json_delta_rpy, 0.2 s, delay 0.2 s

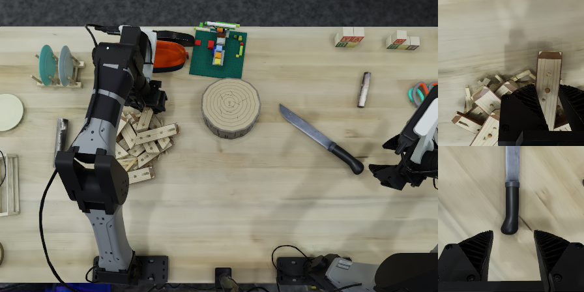R 295 -376 144, 28 38 -88, 80 -60 -1, 55. L 442 212 51, -6 0 -100, -13 -99 0, 31. Camera 177 10 870, 19 0 -98, 1 -100 0

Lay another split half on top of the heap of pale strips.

{"right": {"grip": 0.60}, "left": {"position": {"x": -34.4, "y": 21.4, "z": 6.4}, "rotation": {"roll": -1.3, "pitch": -4.9, "yaw": -7.9}, "grip": 0.00}}
